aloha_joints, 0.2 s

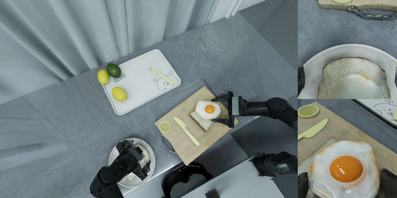R joints -3 80 -40 74 49 -111, 309 -158 70, 47 68 -56, 83 -55 2, 85. L joints 10 84 -60 -38 70 97, 289 218 74, 17 -54 -82, -96 -28 -1, 99. Camera 251 194 763, 32 -15 -94, -44 -90 0
[0.179, 1.466, -1.047, -0.672, 1.218, 1.695, 1.00, -0.050, 1.390, -0.692, 1.294, 0.850, -1.944, 0.85]

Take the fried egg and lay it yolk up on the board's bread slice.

[0.179, 1.466, -1.047, -0.672, 1.218, 1.695, 1.00, -0.058, 1.399, -0.679, 1.303, 0.863, -1.955, 0.82]
